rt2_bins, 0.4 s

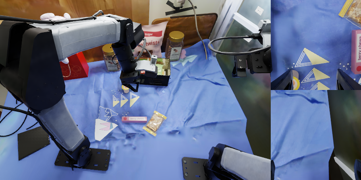R 236 -310 237, 38 -13 -92, -6 -99 11, 97. L 274 52 117, -7 -23 -97, -100 0 7, 54. Camera -76 -2 542, 60 10 -79, 10 -99 -5

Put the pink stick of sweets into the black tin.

0 128 128 128 128 128 128 0 94 131 115 144 128 130 118
